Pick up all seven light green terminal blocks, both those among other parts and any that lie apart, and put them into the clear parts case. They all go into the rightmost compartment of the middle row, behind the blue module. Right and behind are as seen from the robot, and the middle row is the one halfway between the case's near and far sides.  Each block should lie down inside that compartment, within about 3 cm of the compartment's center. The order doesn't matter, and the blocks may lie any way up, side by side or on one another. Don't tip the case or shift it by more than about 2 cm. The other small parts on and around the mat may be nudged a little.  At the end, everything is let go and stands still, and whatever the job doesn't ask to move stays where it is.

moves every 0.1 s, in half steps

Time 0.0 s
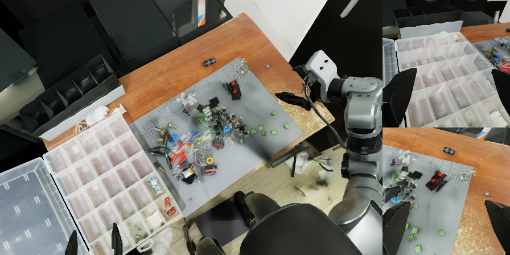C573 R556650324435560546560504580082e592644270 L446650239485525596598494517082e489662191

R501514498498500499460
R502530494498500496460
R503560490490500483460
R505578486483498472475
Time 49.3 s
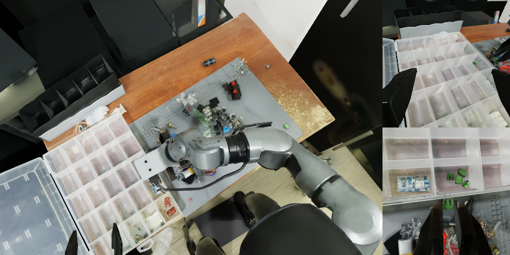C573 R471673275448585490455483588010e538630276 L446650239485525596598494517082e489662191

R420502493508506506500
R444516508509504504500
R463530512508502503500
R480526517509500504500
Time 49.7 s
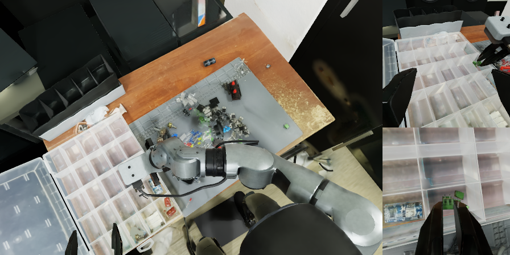C573 R463679274448585492458482589010e529629268 L446650239485525596598494517082e489662191

R483518512509498504500
R487504510509498504509
R492498507508498503509
R492488507508496503506
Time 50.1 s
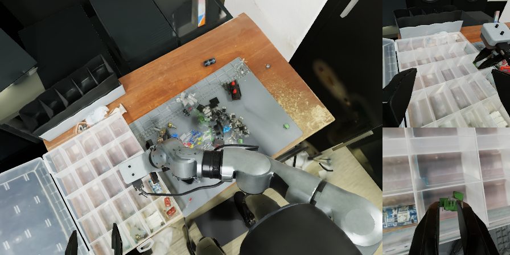C573 R462681275447585494459481589017e528630266 L446650239485525596598494517082e489662191

R490488503508496503500
R493490502506496502500
R490488503508496503500
R493490502506496502500
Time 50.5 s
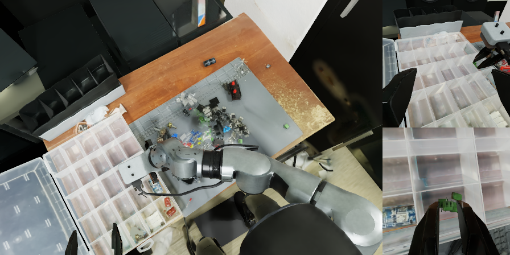C573 R462681275447584495459480589017e528630266 L446650239485525596598494517082e489662191

R496492502
R497496500
hold
hold
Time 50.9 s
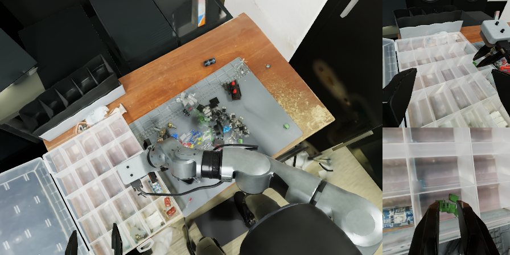C573 R461680276446584495458478588017e528629266 L446650239485525596598494517082e489662191

hold
hold
R506488499
R508474499
R522456501500500500507
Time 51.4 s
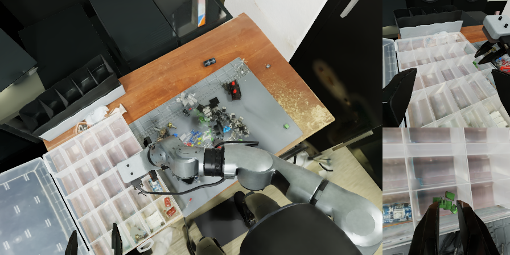C573 R462677277446584497458476588019e530629269 L446650239485525596598494517082e489662191

R533450500497500500507
R562466504494498498500
R587484511492496497500
R614498515490490497500
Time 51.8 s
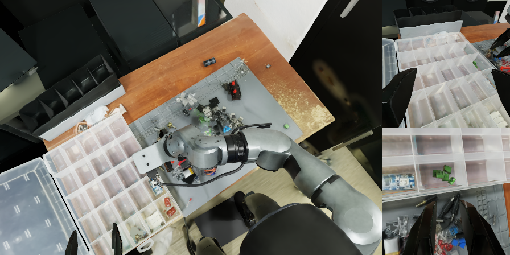C573 R475672282448585496458478588024e541630278 L446650239485525596598494517082e489662191

R628498513490486497500
R637500521490486497500
R632496514487482498500
R632494521486482499500
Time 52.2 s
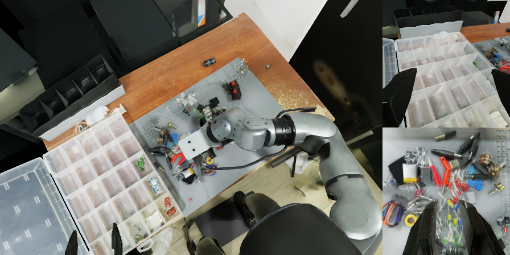C573 R501674288453588489452485586024e565631285 L446650239485525596598494517082e489662191

R632494527487482500500e630490490
R629494525486482502500e618488476
R626490532490482503500
R628486543493484502500
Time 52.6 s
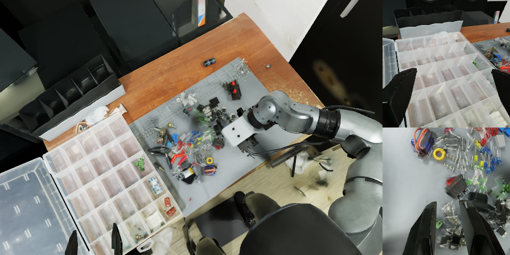C573 R527676294458588477444494583024e586628282 L446650239485525596598494517082e489662191

R633492543492484501500
R628492543493488502500
R623494543493490502500
R610496540496492502500
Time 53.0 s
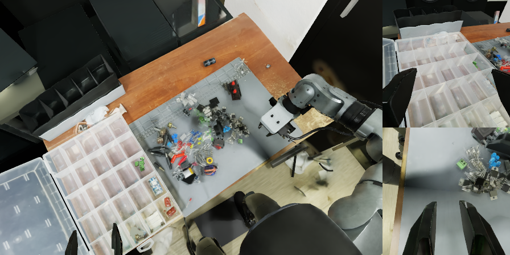C573 R549676300462587469437500577024e594625278 L446650239485525596598494517082e489662191

R601498539498496503500
R584506531499498502500
R572512524
R552514517
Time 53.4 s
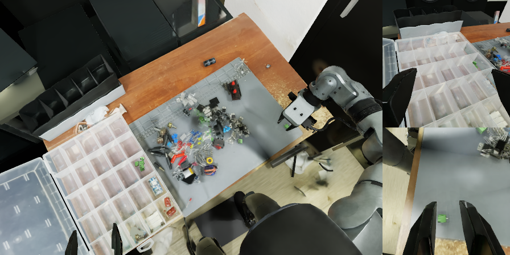C573 R562678304463586466433501575024e594627278 L446650239485525596598494517082e489662191

R541510516
R524504511e490496507
R516500509e492492507
R509498504
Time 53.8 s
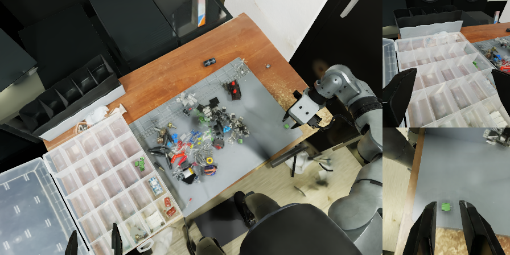C573 R566680305464587466433501574024e592627279 L446650239485525596598494517082e489662191

R509500502499506502500
R506496502
R505496504
R503496502
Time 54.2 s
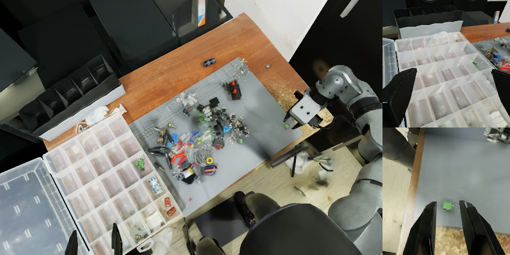C573 R566680306463587466434501575024e592627279 L446650239485525596598494517082e489662191

R503498502
hold
hold
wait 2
R502510501
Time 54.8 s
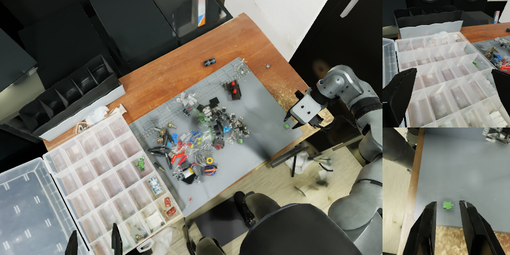C573 R567680306462586467435501576024e592627279 L446650239485525596598494517082e489662191

R503520502
R503528502
R503530502
R504526501
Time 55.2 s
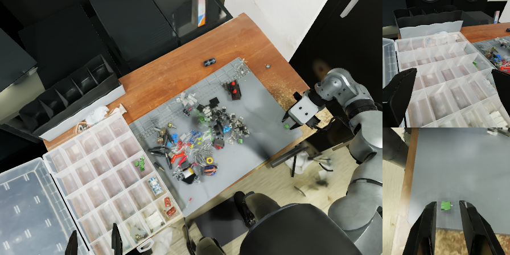C573 R566684306461586467436500577024e588630280 L446650239485525596598494517082e489662191

R506522499
R506518499
R501514498e476508509
R504508498
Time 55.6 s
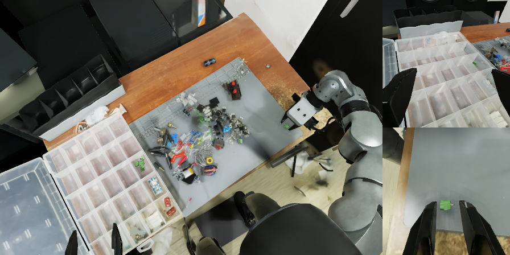C573 R567686307461586468436500576024e585632281 L446650239485525596598494517082e489662191

R502504497
R498502496498496499483
R497502498498496499483
R495502496498496499491
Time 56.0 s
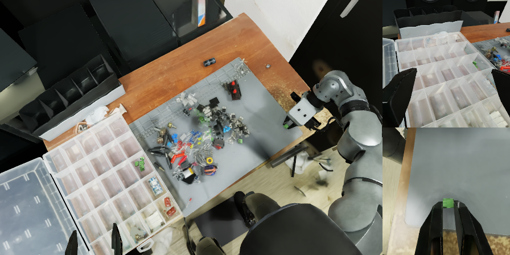C573 R567687307462586467435500576010e584633281 L446650239485525596598494517082e489662191

hold
hold
hold
hold
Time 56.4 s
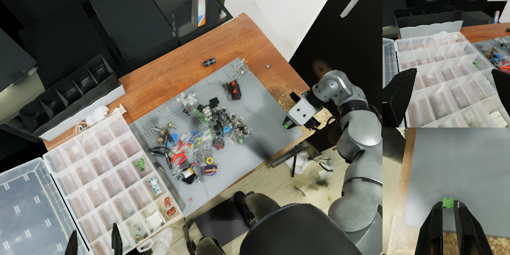C573 R567687307462586467435501576010e585632281 L446650239485525596598494517082e489662191

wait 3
R501486498
R501472498
R484452495500502503491
R465436496505506506491
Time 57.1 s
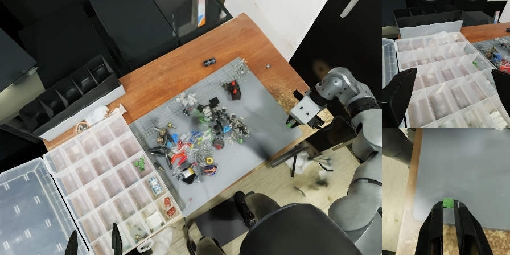C573 R568682306464587467436502577010e590627280 L446650239485525596598494517082e489662191

R426446482508508506491
R393458472510510507491
R362478461512514507491
R354484461516518505491
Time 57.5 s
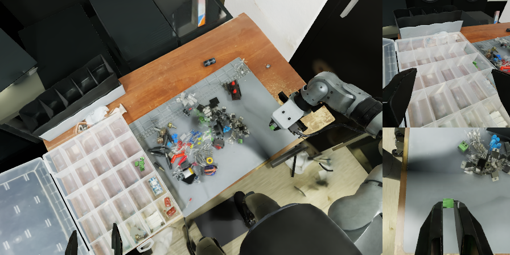C573 R550675301459588475441496581010e595619278 L446650239485525596598494517082e489662191

R350488460519522504491
R353490462523524502491
R353490462523524502491
R358488466526526502491
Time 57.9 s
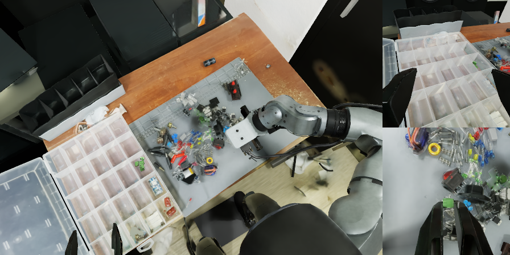C573 R522674293454588490452485586010e584623283 L446650239485525596598494517082e489662191

R363490469524528501491
R369490474524530501491
R365488473523528502491
R369486481523530502491
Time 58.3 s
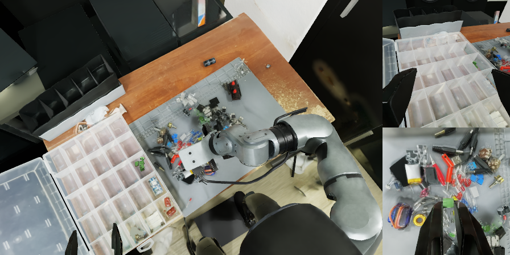C573 R496674283454589506462474589010e557631284 L446650239485525596598494517082e489662191

R376484492523530502491
R378482493521526506491
R388484496518522506491
R395486493515518506491
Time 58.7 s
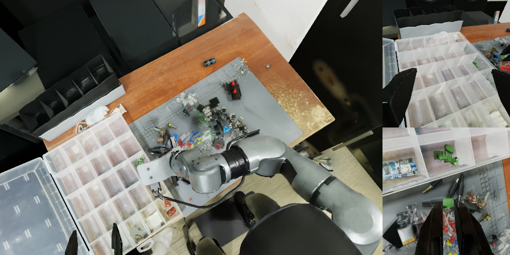C573 R476673278456587520473465590010e535631273 L446650239485525596598494517082e489662191

R409496494510512507491
R423504500506508505491
R449520512505506504491
R468532513505502504491
